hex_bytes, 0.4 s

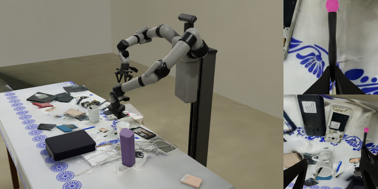R -130 634 1974, -15 98 -12, 68 1 -74, 74. L -145 812 1797, 19 95 23, 75 2 -66, 7. Camera 865, 0 34 94, 100 0 0

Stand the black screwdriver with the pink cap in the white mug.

8008008008008008002A88827AD6C98295C49B8FFF
